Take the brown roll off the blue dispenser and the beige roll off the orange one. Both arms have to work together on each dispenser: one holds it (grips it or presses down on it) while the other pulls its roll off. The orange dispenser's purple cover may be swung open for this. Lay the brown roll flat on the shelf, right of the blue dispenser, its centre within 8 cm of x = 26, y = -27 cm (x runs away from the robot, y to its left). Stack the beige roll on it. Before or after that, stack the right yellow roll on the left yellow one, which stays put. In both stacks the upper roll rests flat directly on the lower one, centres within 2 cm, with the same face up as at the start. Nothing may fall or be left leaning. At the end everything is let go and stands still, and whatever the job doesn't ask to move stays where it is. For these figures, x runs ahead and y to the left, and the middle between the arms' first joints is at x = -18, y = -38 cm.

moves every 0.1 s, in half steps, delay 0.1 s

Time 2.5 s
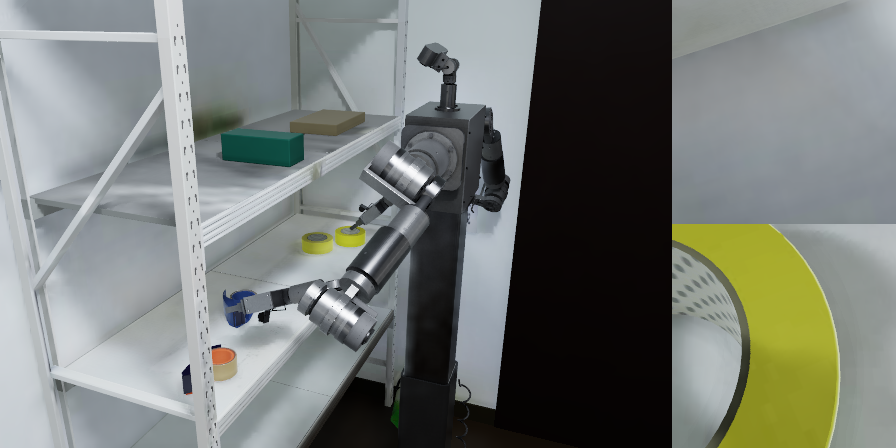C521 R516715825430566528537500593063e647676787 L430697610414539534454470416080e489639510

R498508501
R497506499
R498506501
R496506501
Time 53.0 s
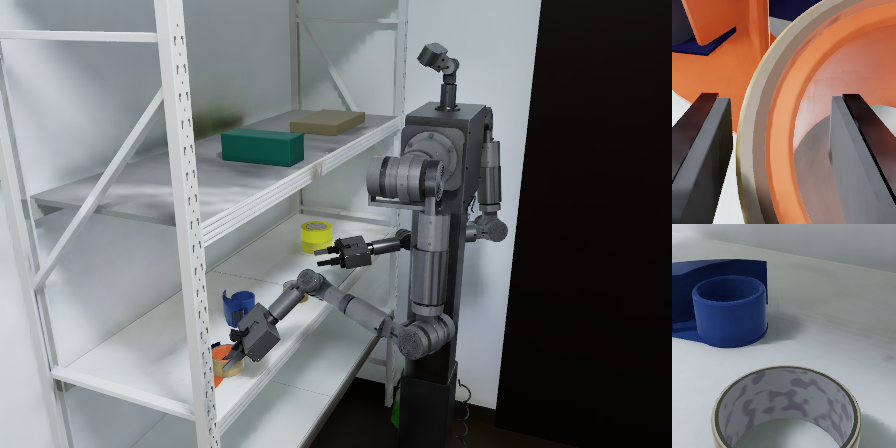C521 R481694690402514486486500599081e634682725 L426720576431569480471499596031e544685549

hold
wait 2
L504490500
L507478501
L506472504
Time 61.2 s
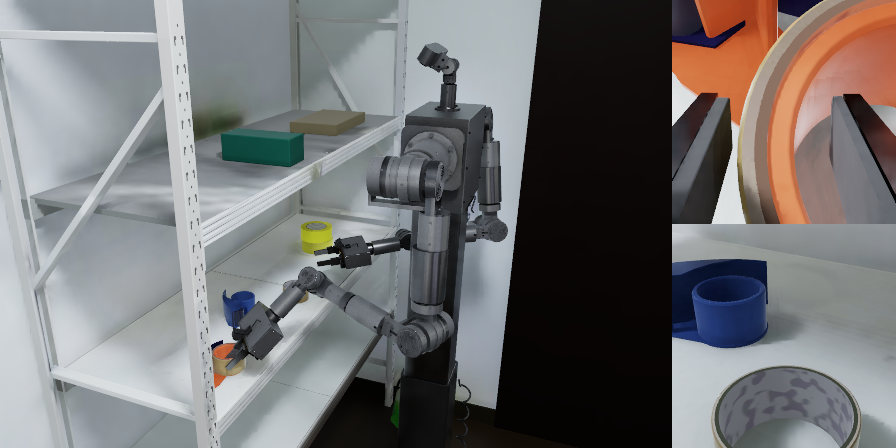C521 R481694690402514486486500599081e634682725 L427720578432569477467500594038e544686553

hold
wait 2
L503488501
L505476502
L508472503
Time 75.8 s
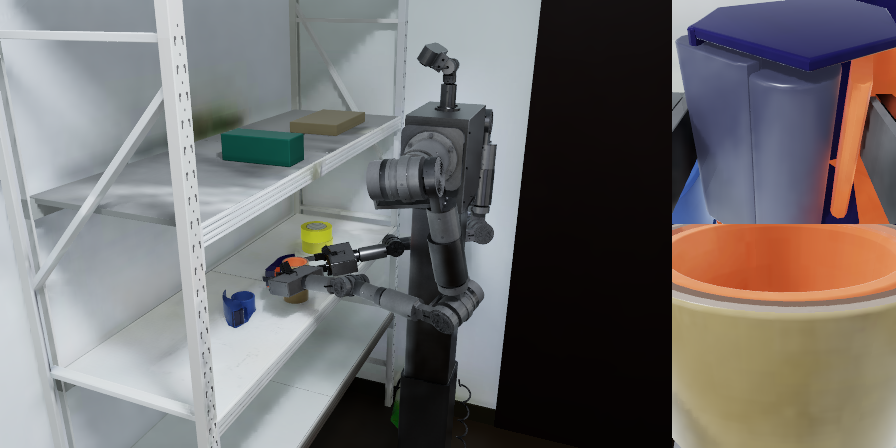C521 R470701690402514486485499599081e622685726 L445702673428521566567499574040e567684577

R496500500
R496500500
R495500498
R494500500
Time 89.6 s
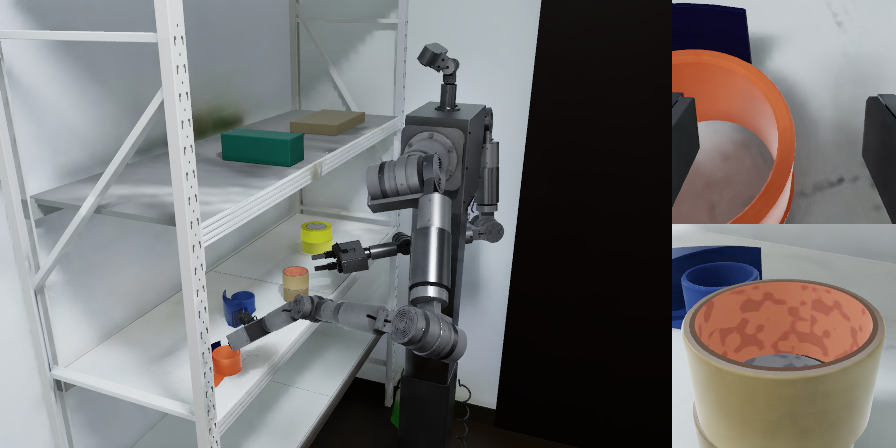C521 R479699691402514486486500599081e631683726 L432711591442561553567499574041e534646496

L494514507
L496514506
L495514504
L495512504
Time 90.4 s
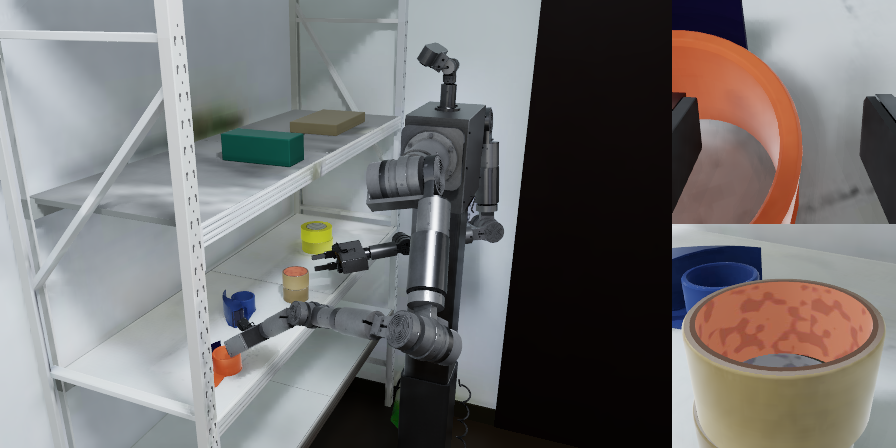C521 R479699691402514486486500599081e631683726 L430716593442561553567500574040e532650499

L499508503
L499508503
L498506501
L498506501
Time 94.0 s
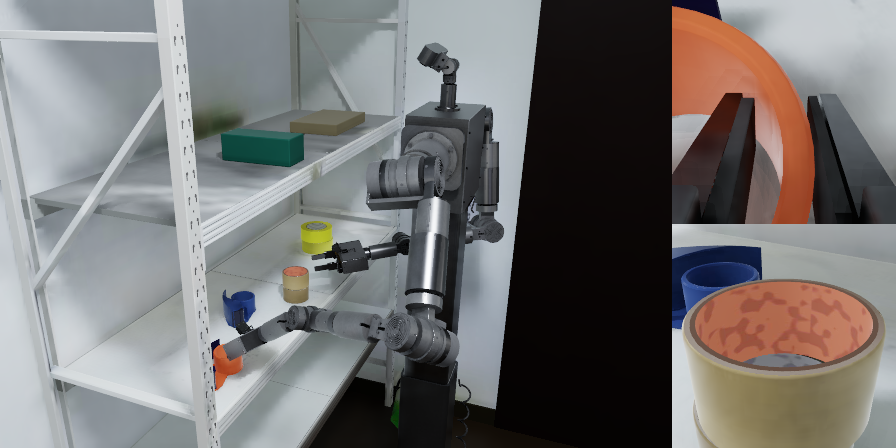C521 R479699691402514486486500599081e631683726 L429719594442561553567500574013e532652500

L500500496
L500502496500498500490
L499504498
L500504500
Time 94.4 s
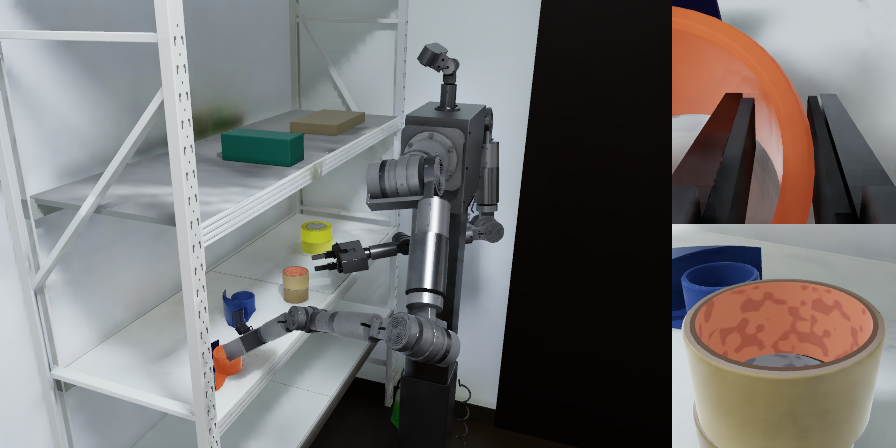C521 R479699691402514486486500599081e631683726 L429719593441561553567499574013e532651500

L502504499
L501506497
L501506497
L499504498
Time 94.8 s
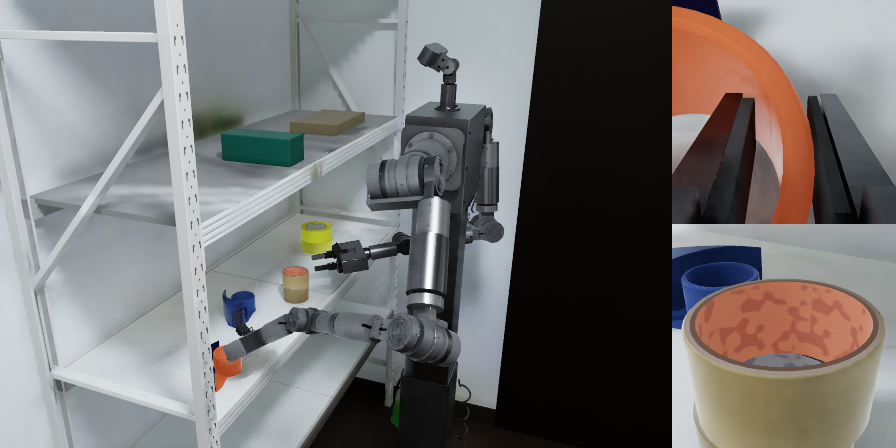C521 R479699691402514486486500599081e631683726 L429720593441561553567500574013e532652500

hold
hold
hold
hold
L500500500500500500521
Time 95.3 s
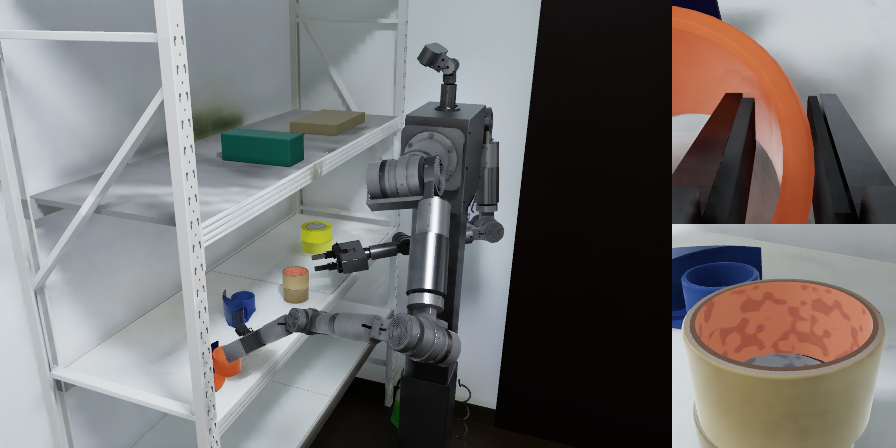C521 R479699691402514486486500599081e631683726 L429720593441560553567500574013e533652500

L500500500500500500521
L500500500500500500511
hold
hold
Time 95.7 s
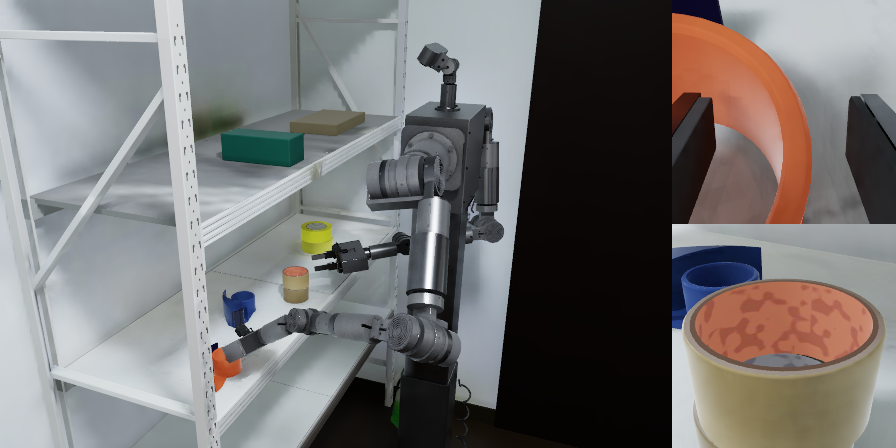C521 R479699691402514486486500599081e631683726 L429720593441560553567500575033e533652500

hold
L504488499
L505478496
L507474495
L506474493
L507474495
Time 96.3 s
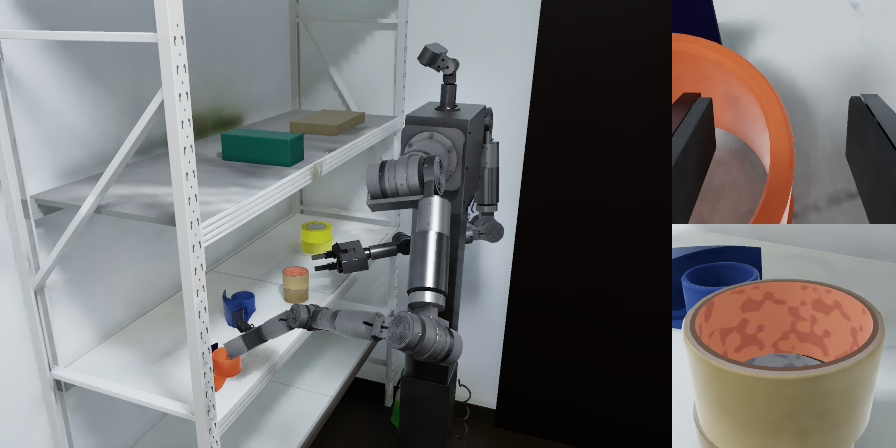C521 R479699691402514486486500599081e631683726 L430715592441561553567499574033e533649498

L507472495
L506472493
L504474494
L503484497
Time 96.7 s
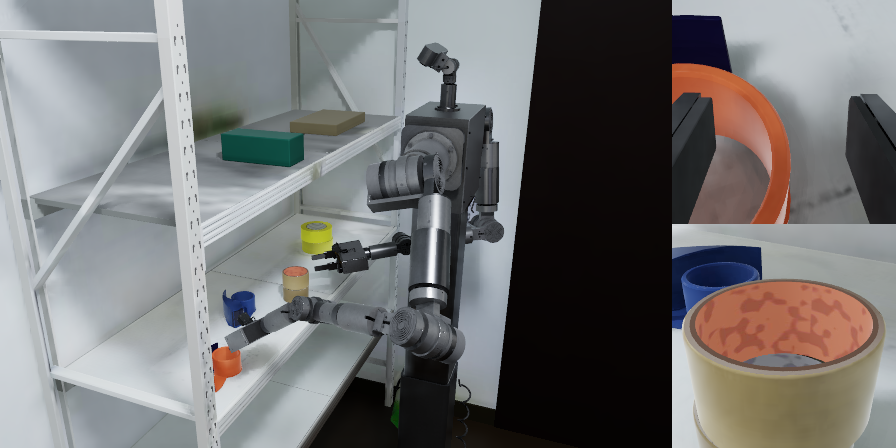C521 R479699691402514486486500599081e631683726 L431710591441561553567499575033e534646496

L502494499
hold
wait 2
L500502500499498498500e496502501
L501506504495492493500e490510506
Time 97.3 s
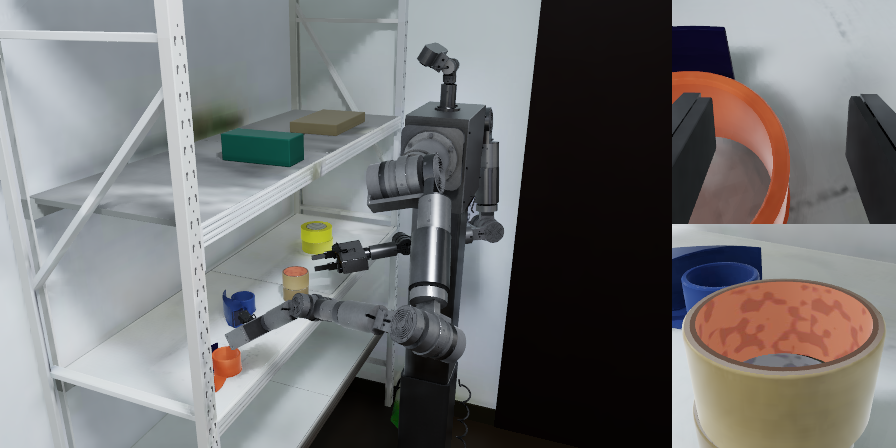C521 R479699691402514486486500599081e631683726 L432710590441561553566499575033e533646496

L501504504492484490500e486516512
L500496504492480490500e483520516
L499492503494480491500e484520515
L496490501499486496500e489514511
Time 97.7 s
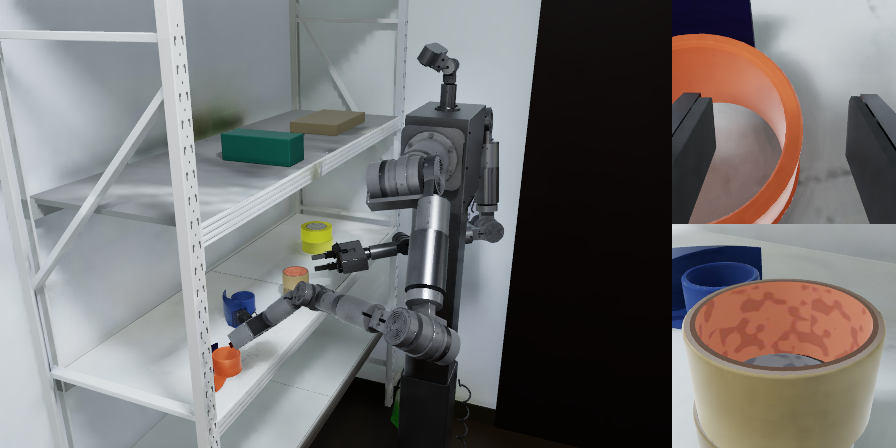C521 R479699691402514486486500599081e631683726 L432710589440569540555499584033e531648498

L499494503e496506506
L500500500
hold
hold
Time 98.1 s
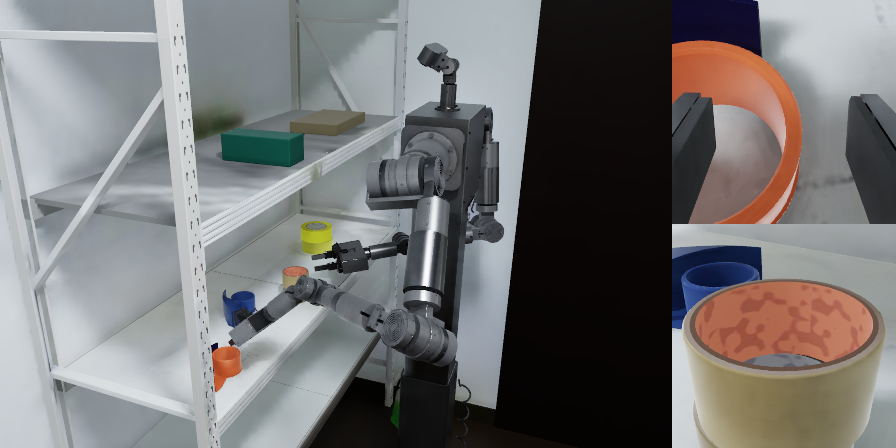C521 R479699691402514486486500599081e631683726 L432709590439569539553499585033e530650499

hold
L497508503500500500506
L494516507498500501506
L495520509
L495516509
L496514506
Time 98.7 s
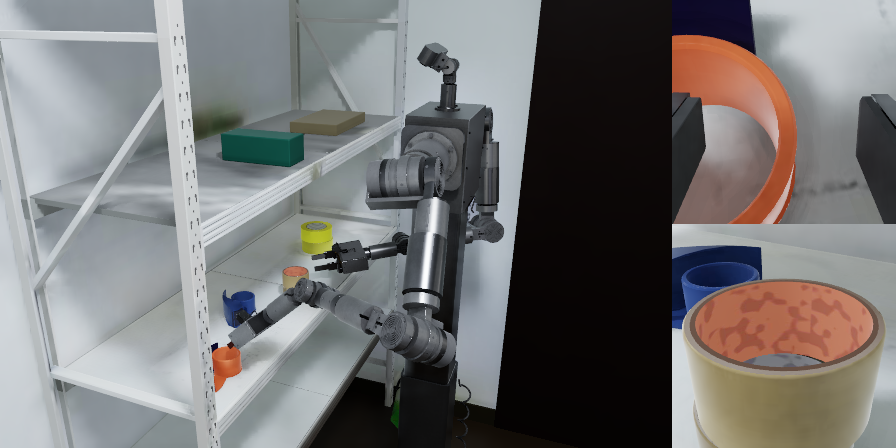C521 R479699691402514486486500599081e631683726 L431713591439569538553500585038e530652501

L493512505
L495514504
L497512503
L497510503
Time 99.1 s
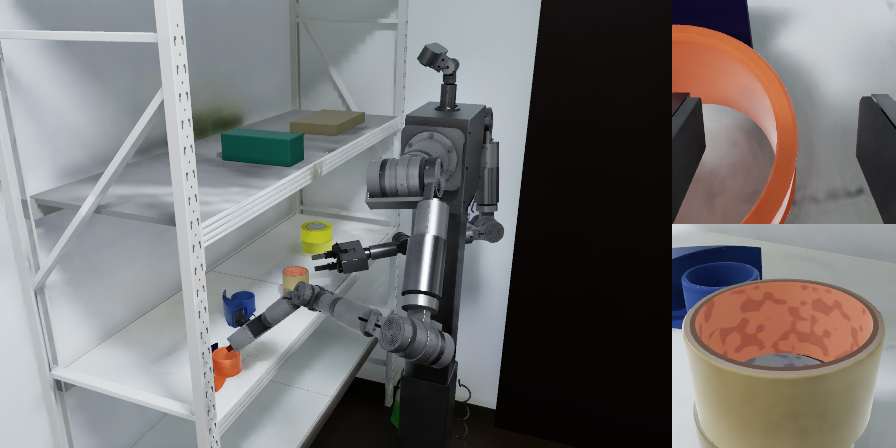C521 R479699691402514486486500599081e631683726 L430715592439569538553500585038e529653502

L496510501
L496508501
L496506501
L496506501
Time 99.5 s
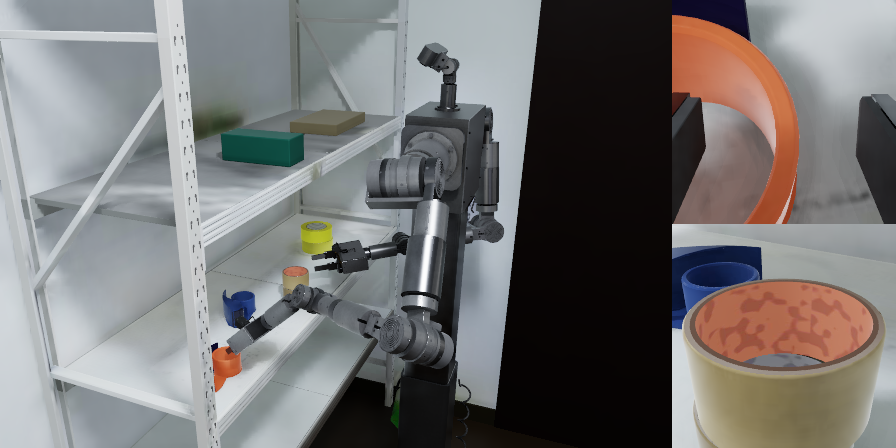C521 R479699691402514486486500599081e631683726 L429717592439569538553500585038e529655503

L499506503
L499506503
L498506501
L498506501
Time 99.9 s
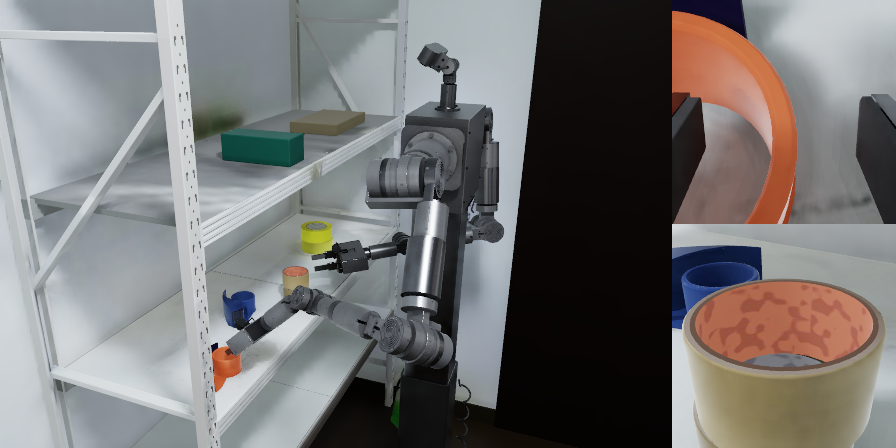C521 R479699691402514486486500599081e631683726 L429718593439569538553500585038e529655504

L498506501
L498504501
L498504501
L498506501
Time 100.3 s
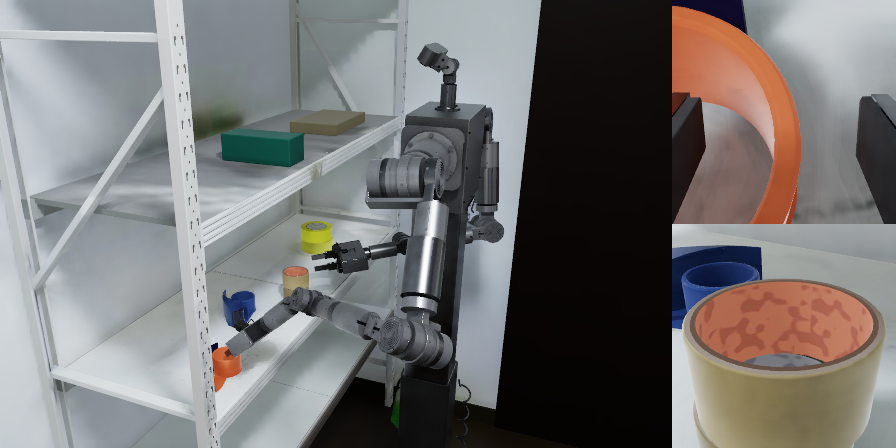C521 R479699691402514486486500599081e631683726 L428719593439569538553500585038e529656504

L498506501
L498504501
L498504501
L498506501
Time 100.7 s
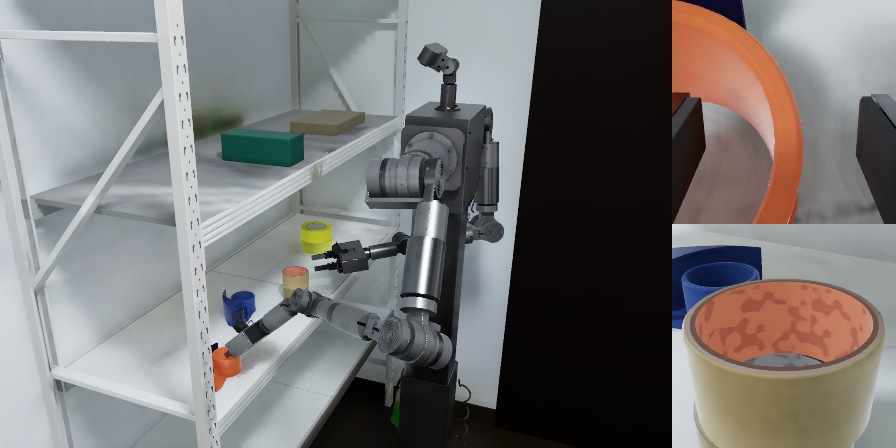C521 R479699691402514486486500599081e631683726 L428720593439569538553500585038e529656505

L498504501
hold
hold
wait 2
L500500500502500499462
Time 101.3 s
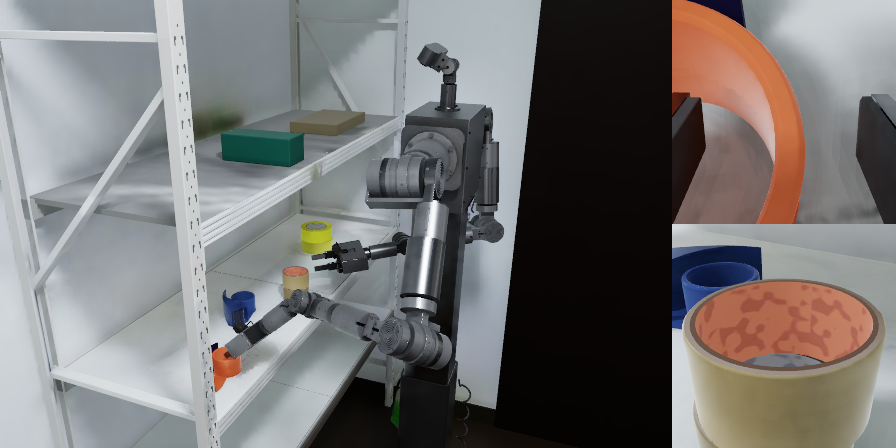C521 R479699691402514486486500599081e631683726 L428720593439569538553500585038e529657505

L500500500500500500462
L500502500499500498481
L501500502500500500490
L500500500500500500490
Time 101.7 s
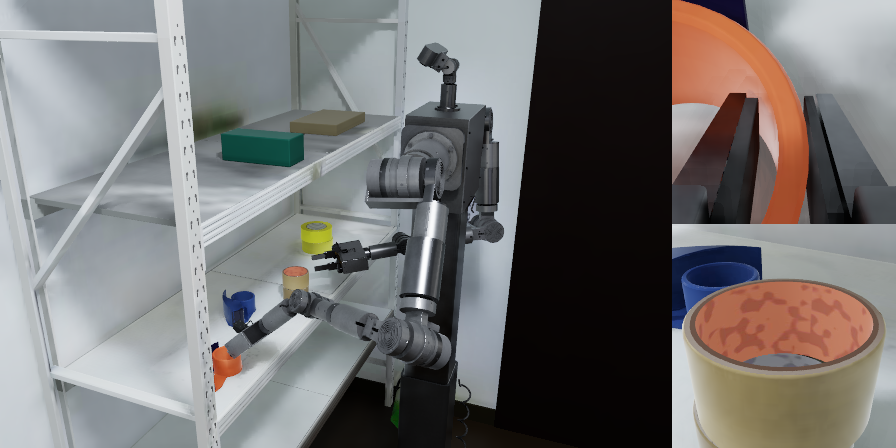C521 R479699691402514486486500599081e631683726 L427720594439569539553500585011e528657505

L502502499500500500491
hold
hold
hold
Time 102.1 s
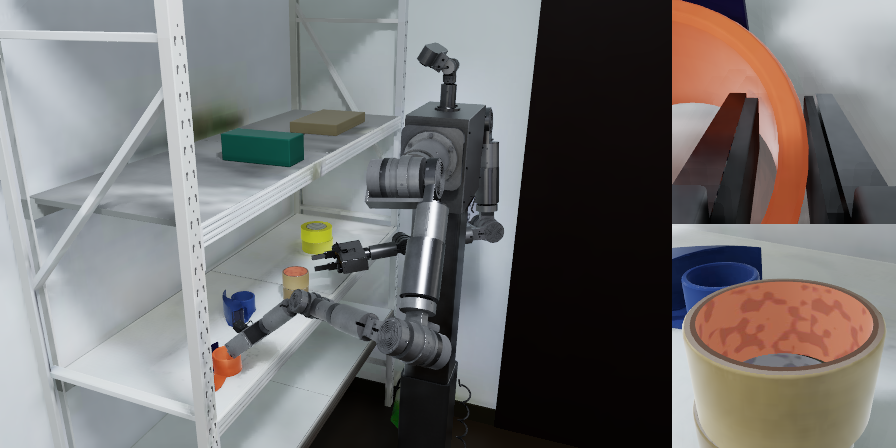C521 R479699691402514486486500599081e631683726 L428720594439569539553500585011e528655504

hold
L499494496500506500490
L499486492500512500490
L497490486500512500491
L497496486498512501490
L495500487498510501491
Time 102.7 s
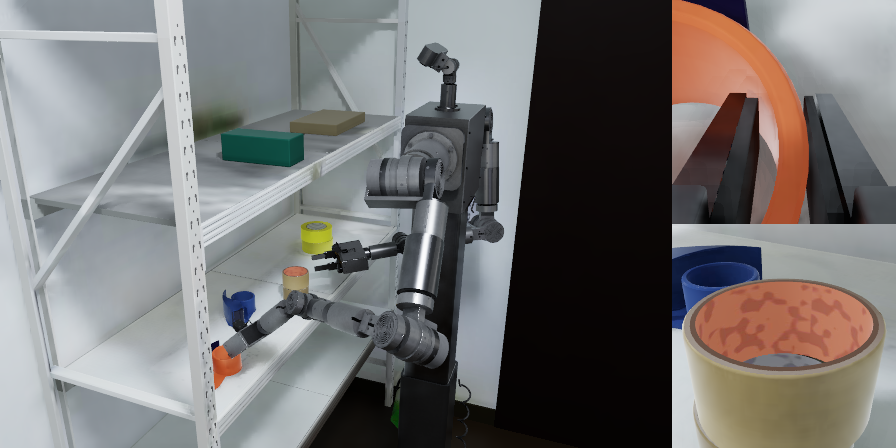C521 R479699691402514486486500599081e631683726 L428719592443569544560499580011e525650500

L496500489498508501490
L496500491498508501490
L496498491500508500491
L496498491500508500491
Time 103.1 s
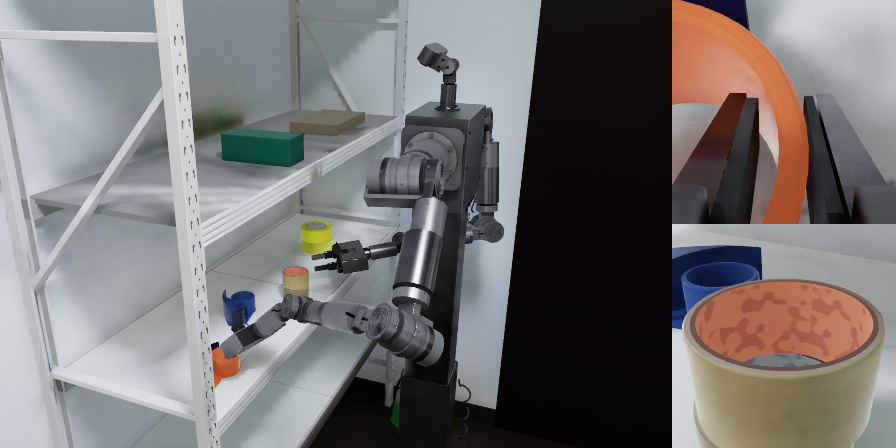C521 R479699691402514486486500599081e631683726 L428719591446569548565498576011e522645497

L496500491498508501491
L497500493498506501491
L497498493498506501491
L498498494
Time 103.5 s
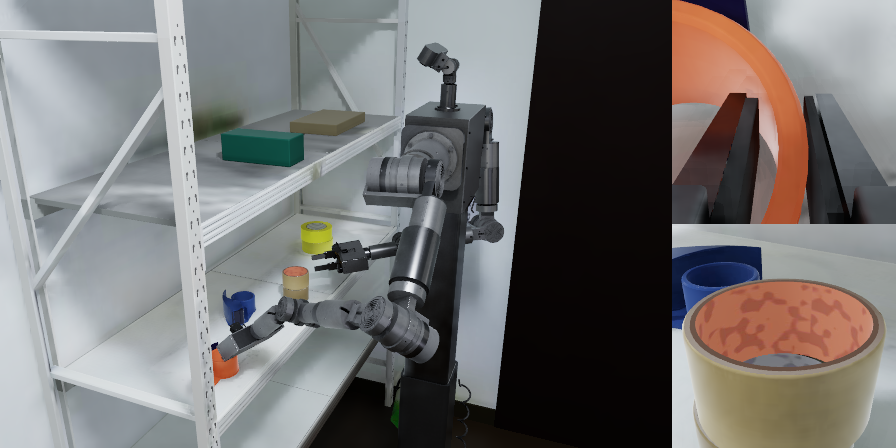C521 R479699691402514486486500599081e631683726 L428719590448569550568499573011e519641495

L499500496
L499504498500502500491
L499504496500504500491
L498504494
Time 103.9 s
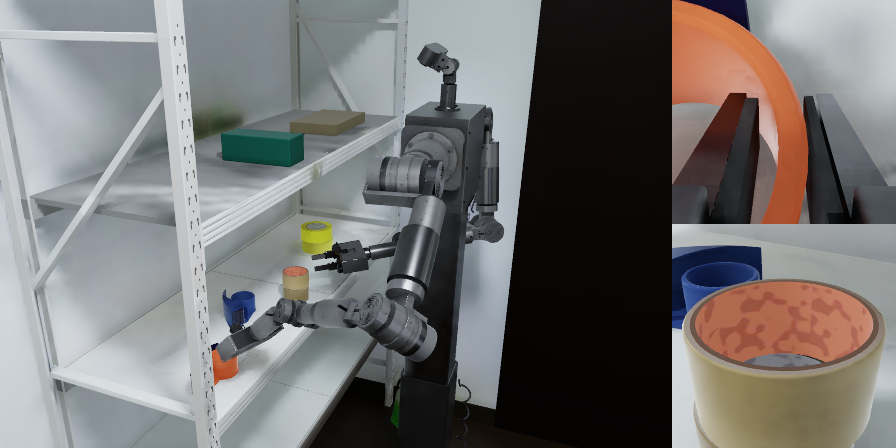C521 R479699691402514486486500599081e631683726 L427720589449569551570499572011e518639495

L499504496500504500491
L501504497
L498504494500504500491
L499504496
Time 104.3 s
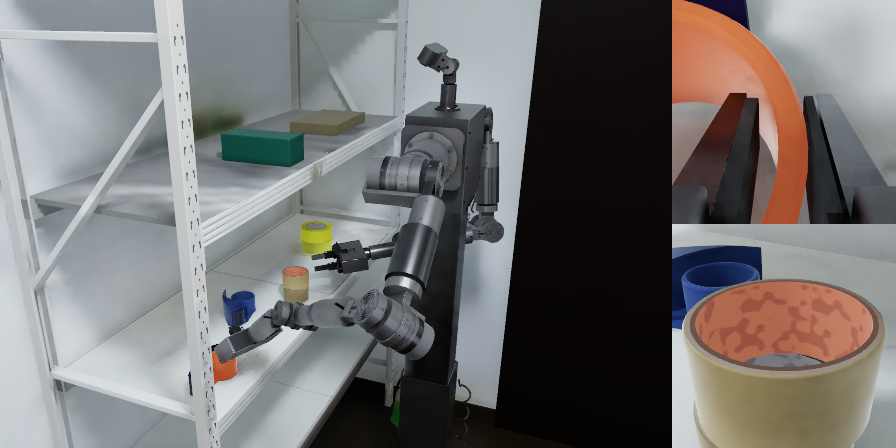C521 R479699691402514486486500599081e631683726 L427720589450569552572499570011e516637494

L499502496
hold
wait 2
L500500500500500500523
L500500500500500500523
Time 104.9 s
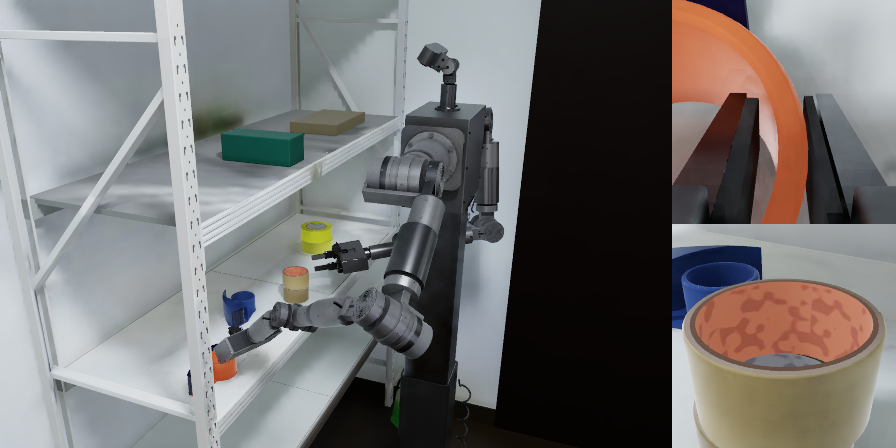C521 R479699691402514486486500599081e631683726 L427720589451569553573499569020e515636494

L500500500500500500512
hold
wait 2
L501488497
L505476496
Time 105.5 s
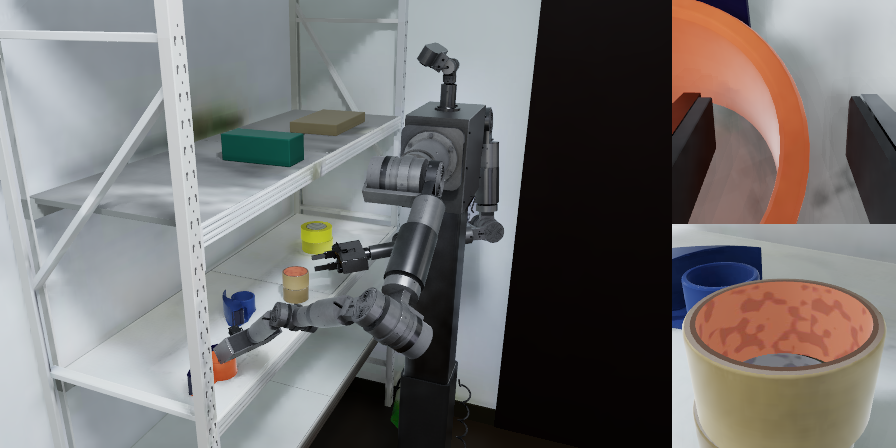C521 R479699691402514486486500599081e631683726 L427720589451569553572499569033e515635494

L506472493
L506474493
L504474494
L504472494
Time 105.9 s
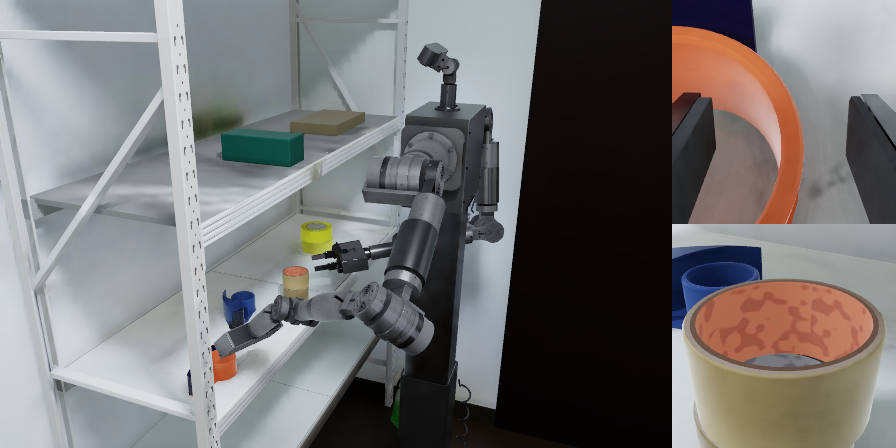C521 R479699691402514486486500599081e631683726 L428714588451569553572499569033e516631491

L506472493
L506474493
L503486497
L501496497
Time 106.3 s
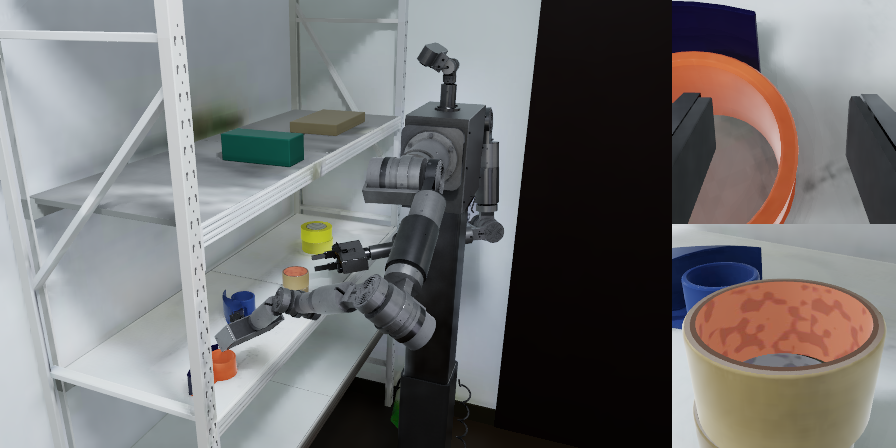C521 R479699691402514486486500599081e631683726 L429710586451569553572499569033e516627490

hold
hold
hold
hold
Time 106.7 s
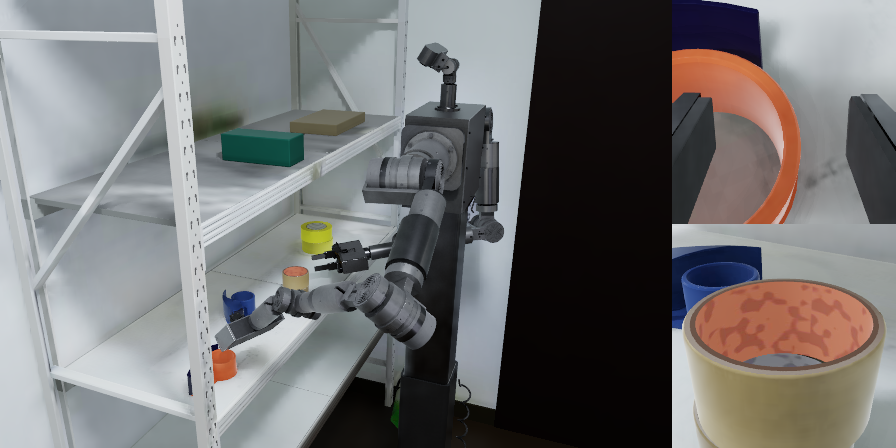C521 R479699691402514486486500599081e631683726 L429710586451569553572499569033e516626489

hold
hold
hold
hold
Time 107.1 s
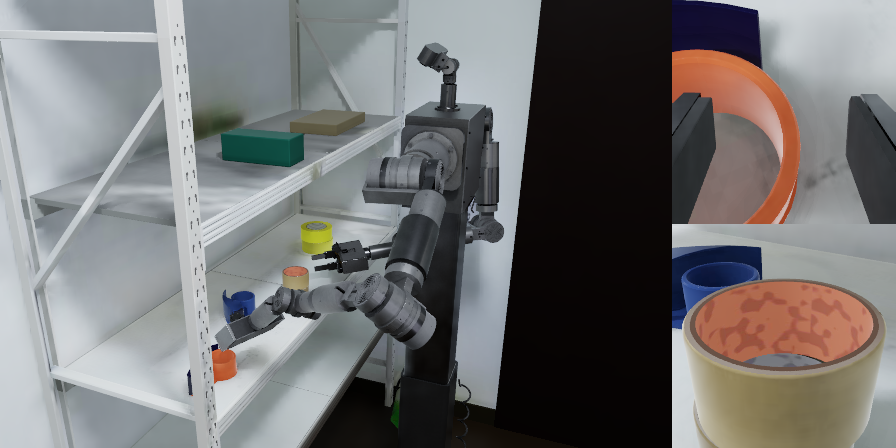C521 R479699691402514486486500599081e631683726 L429710586451569553572499569033e516626489

hold
hold
hold
hold
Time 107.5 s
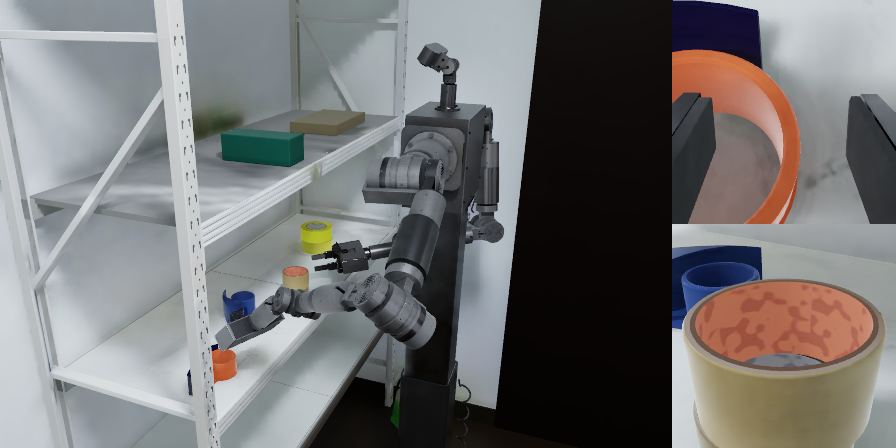C521 R479699691402514486486500599081e631683726 L429710586451569553572499569033e516626489

done
